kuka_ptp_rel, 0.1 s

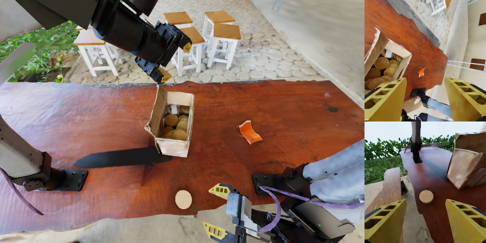R joints 133 72 12 28 57 29, -73 -121 97, 30 91 -28, 95 -32 -3, 68. L joints -66 107 120 -59 -17 -95, 239 -21 315, 54 -49 -68, 35 -60 71, 66. Camera -84 -42 515, 56 0 -83, 2 -100 1

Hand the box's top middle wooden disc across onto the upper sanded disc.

END
